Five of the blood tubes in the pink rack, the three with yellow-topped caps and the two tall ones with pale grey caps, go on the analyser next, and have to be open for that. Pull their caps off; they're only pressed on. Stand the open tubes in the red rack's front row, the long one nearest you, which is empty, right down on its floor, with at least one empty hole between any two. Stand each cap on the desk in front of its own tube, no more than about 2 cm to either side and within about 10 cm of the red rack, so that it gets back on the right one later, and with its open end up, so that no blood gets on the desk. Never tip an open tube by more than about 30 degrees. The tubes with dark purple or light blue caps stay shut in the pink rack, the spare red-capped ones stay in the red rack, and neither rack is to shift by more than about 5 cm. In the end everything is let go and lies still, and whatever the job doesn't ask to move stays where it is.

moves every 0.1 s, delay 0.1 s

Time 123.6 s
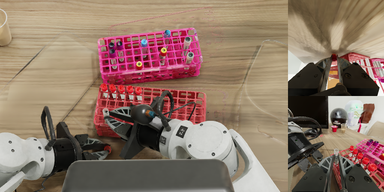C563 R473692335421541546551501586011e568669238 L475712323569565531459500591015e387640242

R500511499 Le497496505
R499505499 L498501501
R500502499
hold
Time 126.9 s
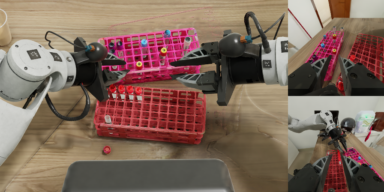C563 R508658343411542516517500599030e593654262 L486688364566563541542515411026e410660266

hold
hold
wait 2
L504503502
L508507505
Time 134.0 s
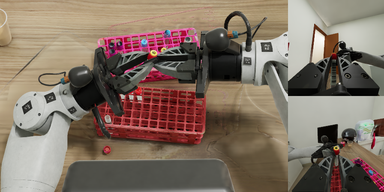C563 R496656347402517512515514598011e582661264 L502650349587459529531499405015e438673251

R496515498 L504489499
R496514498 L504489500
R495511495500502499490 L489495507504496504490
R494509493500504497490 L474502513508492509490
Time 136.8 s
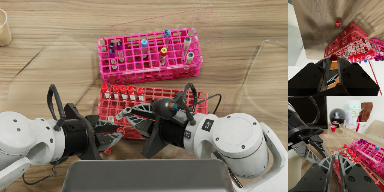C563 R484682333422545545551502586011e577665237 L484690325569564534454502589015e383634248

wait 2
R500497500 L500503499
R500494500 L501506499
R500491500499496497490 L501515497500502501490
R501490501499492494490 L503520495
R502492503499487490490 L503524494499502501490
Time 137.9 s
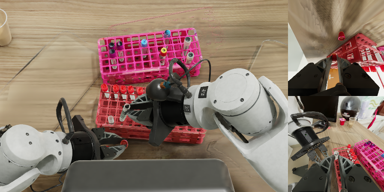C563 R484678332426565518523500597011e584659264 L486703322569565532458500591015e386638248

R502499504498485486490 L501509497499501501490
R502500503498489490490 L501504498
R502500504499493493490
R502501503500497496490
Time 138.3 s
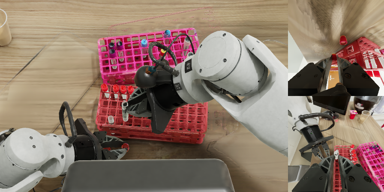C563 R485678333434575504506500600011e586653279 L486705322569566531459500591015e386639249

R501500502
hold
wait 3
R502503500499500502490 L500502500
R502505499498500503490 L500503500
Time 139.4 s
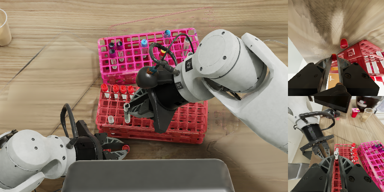C563 R485682333433574503506501600011e586653279 L486709322568566530459500591015e387641249

R500522499 L501509500
R500522499 L500508500
R500521499 L500505500
R499520499 L500503500
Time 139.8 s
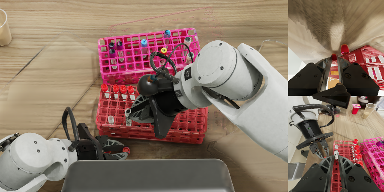C563 R486690333433574503506501600011e586654276 L486712321568566530459500591015e388642248

R499515499
R500510499
R500505500
R499502500
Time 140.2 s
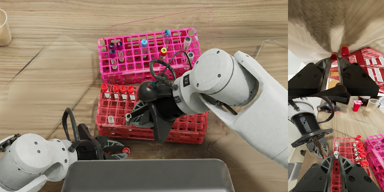C563 R486694333433574503506502600011e585655275 L486712321568566530459500591015e388642248

hold
hold
hold
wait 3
R501500499500500500520 L500499500500499500514
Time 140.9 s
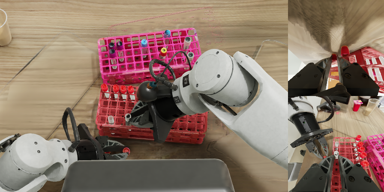C563 R485694333433574503506502600011e585656275 L486712322569566530459500591015e388642248

R501500499500500500520 L500499500500499500512
R502497500500500500515 L498490500500500500510
R503495500 L495482501
R505490500 L490461504497497497500
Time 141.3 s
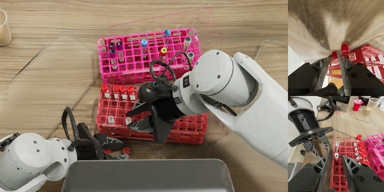C563 R486694333433574502506502600029e586655275 L486708322569566531459500591026e387640248

R507486500 L486446505493494494500
R511480501501500501500 L487447510483487486500
R513476501 L490457512472481478500
R517473503502501505500 L494469517466478476500
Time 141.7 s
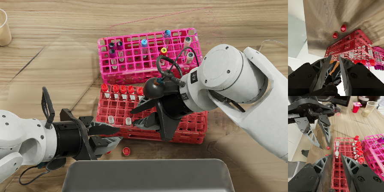C563 R490688332433574502506502600029e589653273 L482687325578557528448533578026e384635247

R519471504502502508500 L498476520463479477500
R523474506502504509500 L505481525462479478500
R522473507502504510500 L507483530461479479500e517526514
R524476509502504510500 L511487532460479480500e512516523
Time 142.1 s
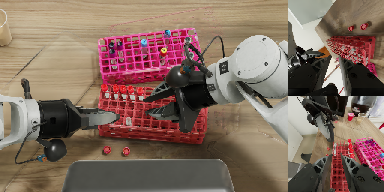C563 R497676335423564507510501600029e594651268 L483679333587543525451582528026e388642248

R525477510503504511500 L511494532456479483500
R526479511502504511500 L515498532452476483500
R526479511502504510500 L517501532448474483500
R524480510502503509500 L518505530446472483500e519518520
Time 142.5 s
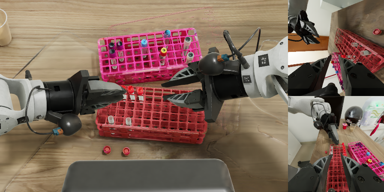C563 R507667339415551512514500599029e597650262 L487679346587538530474589463026e393648256

R522482509501503508500e500502491 L519505529448471484500e524522515
R520485508501503505500e500501495 L520503526454472485500
R516486507501502504500 L519503528456471486500
R513489505 L520503532465475487500
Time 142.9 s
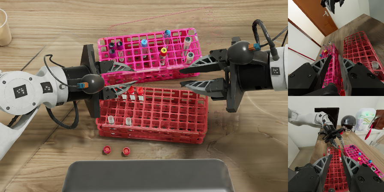C563 R514660342411543516517500598029e598650259 L492683358580544540522540411026e403655263

R511491504 L522502535474480489500
R508492503 L517501528486489493500
R505495503 L514498519496497497500e522508514
R503497502 L506500509e512504507
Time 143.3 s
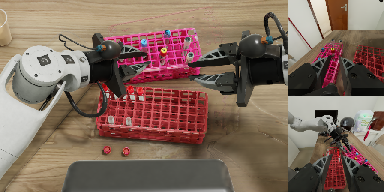C563 R517658343411543516518500598029e599649259 L498685369577546544541515410026e413661268

R502498501 L503498503
hold
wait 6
L505502502495500499500
L510504505490500499500
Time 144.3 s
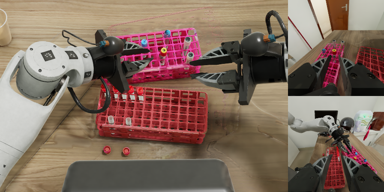C563 R517658344411542516518500598029e599648259 L499685370578547542542512410026e417662272

L518508508484500498500
L524510510479500497500
L520507509483500498500
L514503507490501499500
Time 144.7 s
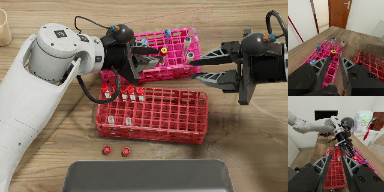C563 R517658344411542516518500598029e599648259 L507689374579553530542488410026e422661280

L506502503495501500500
L503501501
L501500499
hold
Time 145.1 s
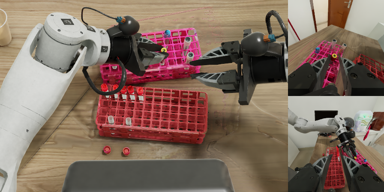C563 R517658344411542516518500598029e599648259 L508689375580554527541484410026e425660284

hold
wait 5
L499501500500499500474
L499500500500499500474
L499499499503500500483
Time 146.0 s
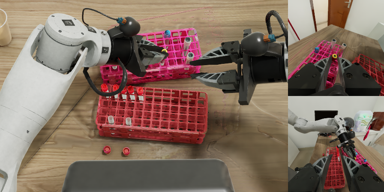C563 R517658344411542516518500598029e599648259 L508689374580554527542484411017e424660283

L500498498506500500483
L499493495511500501484
L500487493515500501490
Re505495500 L499481495510500501490
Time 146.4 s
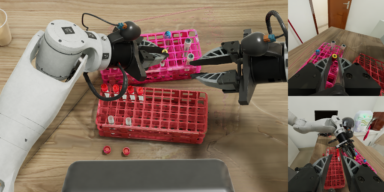C563 R517658344411542516518500598029e599648259 L508686373579550535541498409016e423661280

Re505494500 L499477497
R499502499 L499459502
L500444503
L497439498502501499490
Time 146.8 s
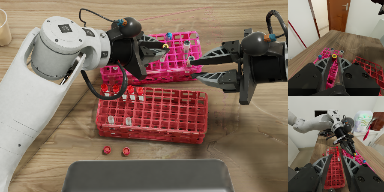C563 R517658344411542516518500598029e600647260 L509673371579551535541498409016e420660279

L494441491503502498490
R492501501 L486465473503505498490
R485502504 L480486457503508497490
R471505507501499499500 L479505456500506498490
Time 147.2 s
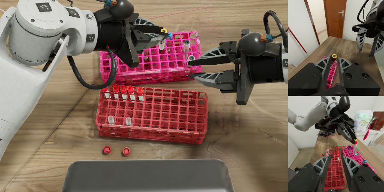C563 R514658344411543516518500598029e598648261 L505657360583547530534500406016e415658278

R460508510501499498500 L482509462500504499490e483505465
R460509508501499498500 L488507474
R466510507 L492505485
R478508505 L496502493
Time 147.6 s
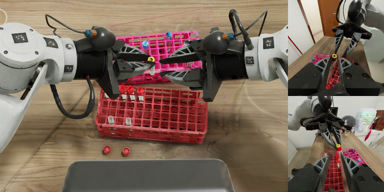C563 R500662347412545516517498598029e593652267 L500659349585546527530500405016e409659268

R486506503 L498500498
R495502503
hold
hold
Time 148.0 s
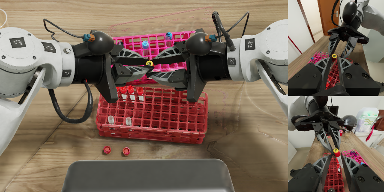C563 R496664348412545516517498599029e590654268 L500660348585546527530500405016e409659266

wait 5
R500501501509500501500
R499502503517500503500
R500503501516500504500
R500502500513500503500
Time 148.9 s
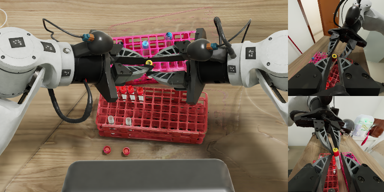C563 R496664349410538524517481597029e590655265 L499659349585546527531500405016e409659266

R500501500507500502500
hold
hold
hold
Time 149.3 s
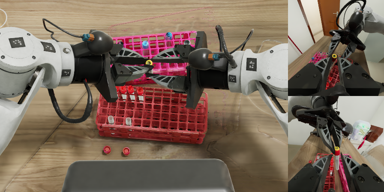C563 R496665349410534526518476595029e591656263 L499659349585546527531500405016e409659266

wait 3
R501499500501500497471
R501499501501501494471
R500498500501500496484
R499498499501499499490
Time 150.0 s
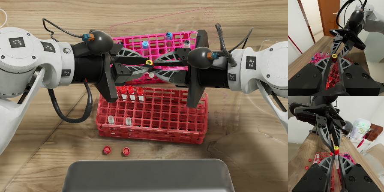C563 R496665350412539527518474595011e591655263 L499659349585546527531500405016e409659266

R499499499501499500490
R499499499500500500490
R500498499498500501490 L501499500499500500514
R500497499497499503490 L502497500498500499513
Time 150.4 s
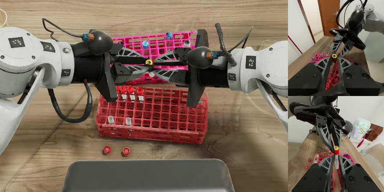C563 R496665350412539527518475595011e591655263 L499659349585546527531500405017e409660265

R502493500492499508490 L506492502501501488510
R505491501488499511490 L509488503505502477500
R507489502486499513490 L508492503506501469500
R508488502485499514490 L508492502507500464500
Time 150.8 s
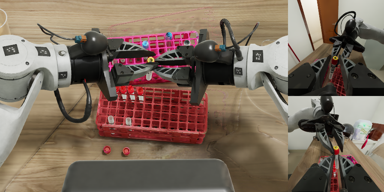C563 R497660348406529518517493598011e589656264 L502654350595518527527501404027e416664261

R507489502486500513490 L507494502508498462500
R507489503487500512490 L507494502508497462500
R505492501491499509490 L506496502506498471500
R504496502494500505490 L504498503504498481500
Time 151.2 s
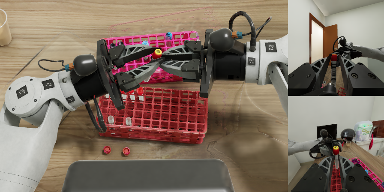C563 R499656349402516513515514598011e587658265 L505651350590467528530500405027e430671254

R502498501497500502490 L502497502502499491500
L502498502500500497500
L501498501e506501501
hold
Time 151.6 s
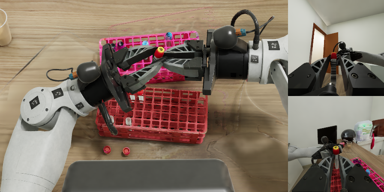C563 R500656349402515513515516598011e587658265 L505650350587460528530500405027e435672254

hold
hold
hold
L499499499501500499473
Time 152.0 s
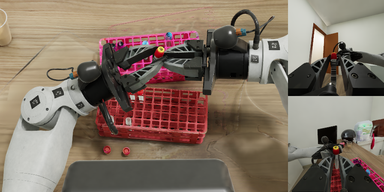C563 R500656349402514512515516598011e587658265 L505650350587460528530500405027e436672254

L498498498501500498473
L499499499501500499485
L499499499501500499486
R500502501 L500498499500500500486
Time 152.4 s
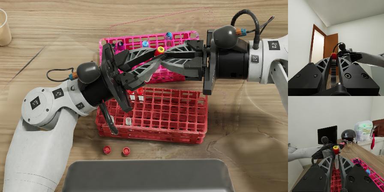C563 R500656349402514512515516598011e587658265 L505650350586458528531500405015e436672254

R499504501 L500497499
R498508500 L501494499
R497512499 L502492499
R497517498 L503489499
